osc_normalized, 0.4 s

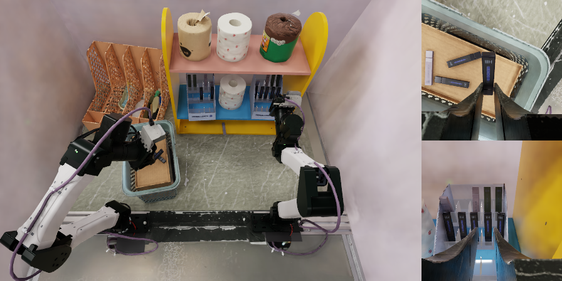R 438 -306 264, 98 -2 21, -3 -100 0, 19. L 161 162 256, 37 -59 -72, -84 -54 1, 13. Camera -178 -8 951, 51 -3 -86, -1 -100 3

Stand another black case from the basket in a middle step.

[-0.253, 0.191, 0.002, 0.174, 0.020, 0.287, 0.59, 0.032, -0.213, 0.089, -0.321, 0.024, -0.072, 1.00]
